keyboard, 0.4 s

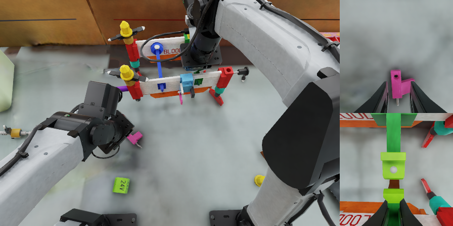R 78 409 352, -3 96 27, 99 -1 13, 10. L -149 497 173, 3 95 33, 68 -25 69, 28. Camera 553, 0 90 43, 100 0 0

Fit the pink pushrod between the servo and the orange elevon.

R> x10 L> d1
